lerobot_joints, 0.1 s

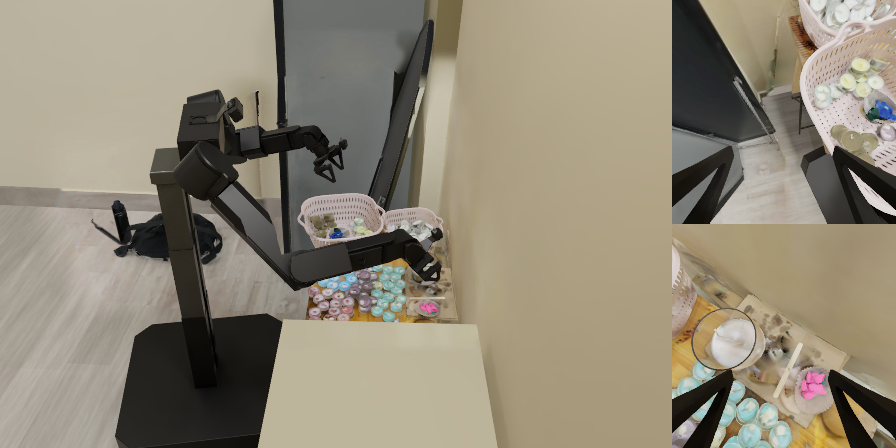R joints -45 26 36 -59 -42 7 55, 630 -250 116, 55 20 -81, 34 -94 -1, 95. L joints 12 -43 -9 103 48 -9 -71, 438 301 161, 51 -26 -82, -45 -89 0, 99. Camera 133 -1609 1255, 13 82 -56, 99 -16 0
{"right_j1.pos": -45.5, "right_j2.pos": 25.5, "right_j3.pos": 36.3, "right_j4.pos": -58.8, "right_j5.pos": -42.2, "right_j6.pos": 6.9, "right_j7.pos": 54.6, "right_grip.pos": 95, "left_j1.pos": 12.0, "left_j2.pos": -42.5, "left_j3.pos": -9.2, "left_j4.pos": 103.2, "left_j5.pos": 47.7, "left_j6.pos": -9.0, "left_j7.pos": -70.8, "left_grip.pos": 99}

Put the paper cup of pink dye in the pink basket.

{"right_j1.pos": -47.7, "right_j2.pos": 28.8, "right_j3.pos": 36.9, "right_j4.pos": -50.9, "right_j5.pos": -43.5, "right_j6.pos": 17.8, "right_j7.pos": 51.3, "right_grip.pos": 95, "left_j1.pos": 12.0, "left_j2.pos": -42.5, "left_j3.pos": -9.2, "left_j4.pos": 103.2, "left_j5.pos": 47.7, "left_j6.pos": -9.0, "left_j7.pos": -70.8, "left_grip.pos": 99}
